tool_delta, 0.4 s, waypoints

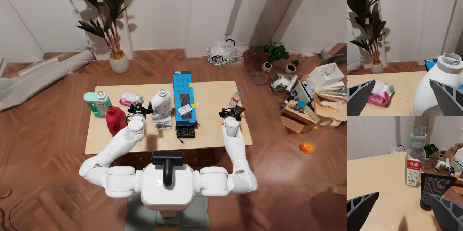R 424 1212 733, 24 51 83, 96 1 -29, 75. L -167 1032 683, 2 33 95, 100 0 -3, 77. Camera 1351, 2 87 50, 100 -2 0

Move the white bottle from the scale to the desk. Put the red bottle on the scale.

R560387422520507490501 L460363446545501484501
